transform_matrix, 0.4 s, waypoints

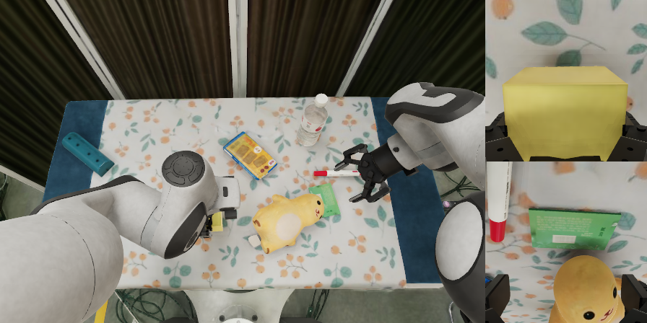R 451 -293 87, -23 63 -74, -95 -31 3, 85. L 369 71 86, -1 0 -100, -100 -7 1, 65. Camera 191 -33 868, 39 2 -92, 0 -100 -2
right matrix: 0.217 -0.949 -0.229 0.451 -0.712 -0.314 0.628 -0.293 -0.668 0.027 -0.744 0.087; gripper: 0.085
left matrix: 0.072 -0.997 -0.007 0.369 -0.997 -0.072 0.005 0.071 -0.005 0.006 -1.000 0.086; gripper: 0.065

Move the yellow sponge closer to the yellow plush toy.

right matrix: 0.252 -0.926 -0.282 0.437 -0.640 -0.378 0.669 -0.276 -0.726 0.012 -0.687 0.092
left matrix: 0.174 -0.985 -0.005 0.346 -0.985 -0.174 0.005 0.039 -0.006 0.005 -1.000 0.081; gripper: 0.040
